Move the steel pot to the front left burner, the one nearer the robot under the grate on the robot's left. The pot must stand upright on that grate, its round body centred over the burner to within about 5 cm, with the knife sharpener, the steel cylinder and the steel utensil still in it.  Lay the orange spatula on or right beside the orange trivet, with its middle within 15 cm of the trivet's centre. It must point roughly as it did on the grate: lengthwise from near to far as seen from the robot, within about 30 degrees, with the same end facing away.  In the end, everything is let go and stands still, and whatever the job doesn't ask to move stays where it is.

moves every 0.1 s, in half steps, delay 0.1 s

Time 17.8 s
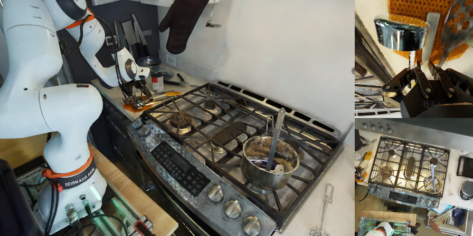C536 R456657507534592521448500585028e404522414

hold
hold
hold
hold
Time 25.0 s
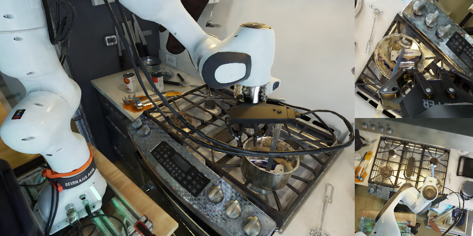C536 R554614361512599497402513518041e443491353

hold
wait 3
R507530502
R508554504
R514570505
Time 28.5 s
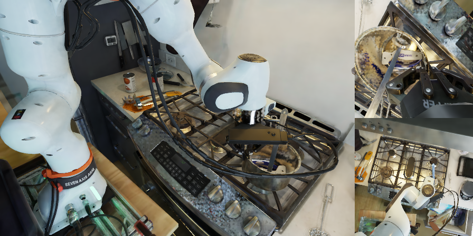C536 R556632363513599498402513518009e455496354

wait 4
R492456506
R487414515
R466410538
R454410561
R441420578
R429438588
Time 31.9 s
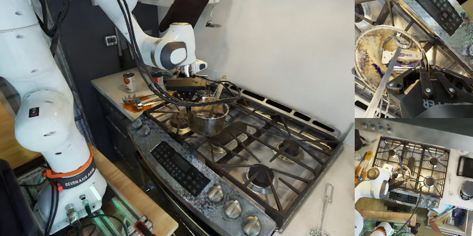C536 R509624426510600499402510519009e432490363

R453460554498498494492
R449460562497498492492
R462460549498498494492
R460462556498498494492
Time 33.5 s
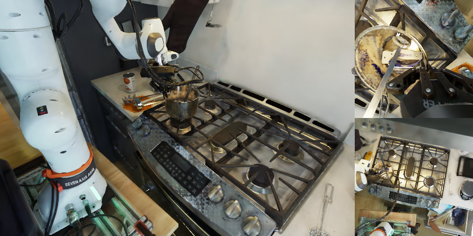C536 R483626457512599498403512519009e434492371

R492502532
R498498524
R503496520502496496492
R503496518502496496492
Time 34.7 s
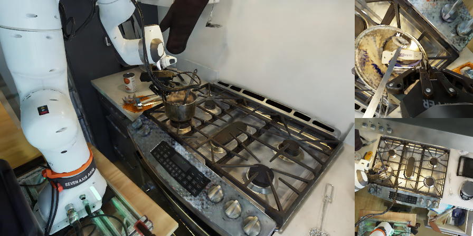C536 R482632461512599497403513519009e440495376

R496498505
R496498505
R496498505
R498498504
R497498502
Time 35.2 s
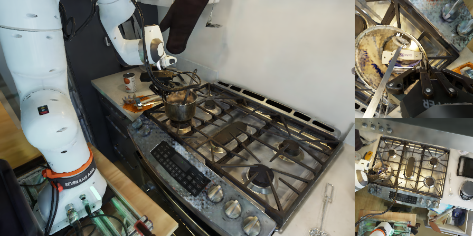C536 R482632461513599498402513518009e440495376

hold
hold
hold
hold
R500498500500500500538
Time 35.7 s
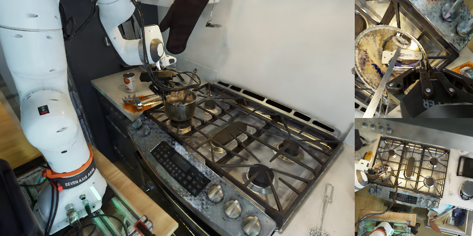C536 R482632461513599498402513518009e440495376

R500498500500500500538
R499498498498500501536
R500500493497500500526
R500502490497500500516
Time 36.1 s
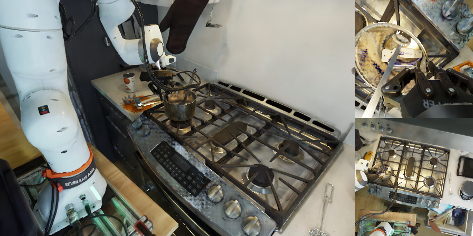C536 R482632463513599499402513517035e440495376

R500502490496500501507
R500502490
R500502490
R501500492
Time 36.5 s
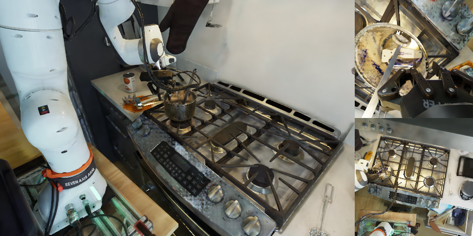C536 R482632462513599499402513517047e440495376

R501500494
hold
hold
hold
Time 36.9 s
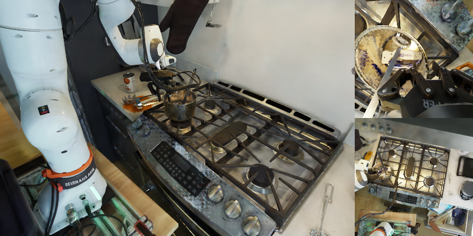C536 R482632461513599497402513517047e439495376

R492452499
R483404498
R473362498
R465338497
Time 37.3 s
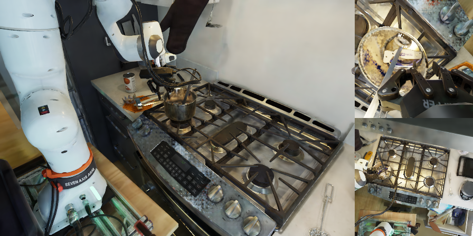C536 R481627461512599497402512517047e436494374

R471378492
R478428491
R487476493
R489506496
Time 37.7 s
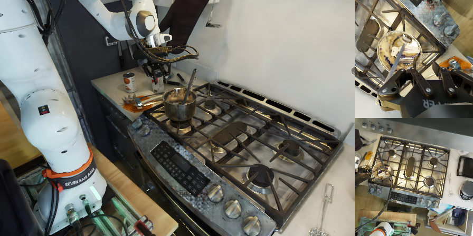C536 R478607461515599497403515517047e423490366

R490516497
R490516497
R493512500
R498508504
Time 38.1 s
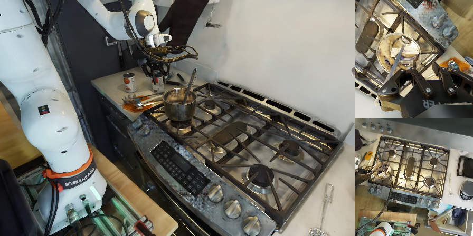C536 R477608460513599496402514517047e422489366

R500504507
R502502506
R503500508
R502500506
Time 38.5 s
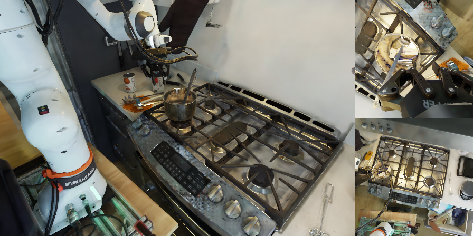C536 R477609460512599496402513517047e423489366

R501500504
hold
hold
hold
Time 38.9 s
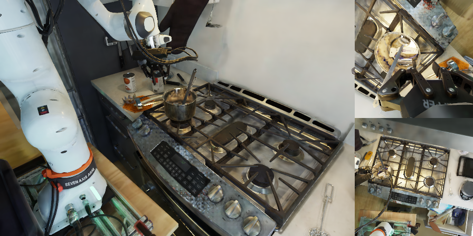C536 R477609461513599497402513517047e423490366

hold
hold
hold
hold
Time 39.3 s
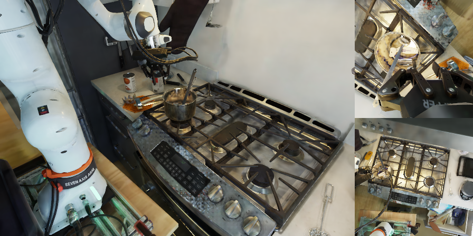C536 R477609461513599497402513517047e423490366

hold
hold
hold
hold
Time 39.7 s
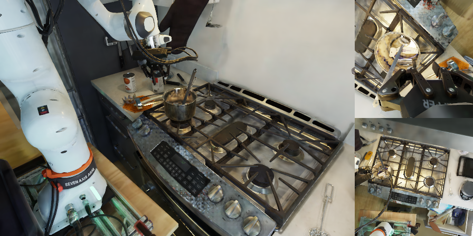C536 R477609461513599497402513517047e423490366

hold
hold
hold
hold
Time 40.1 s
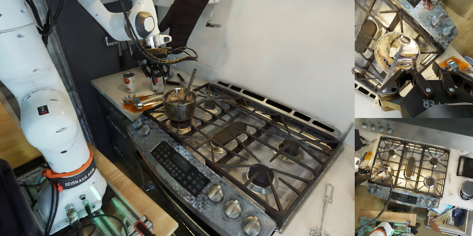C536 R477609461513599497402513517047e423490366

done
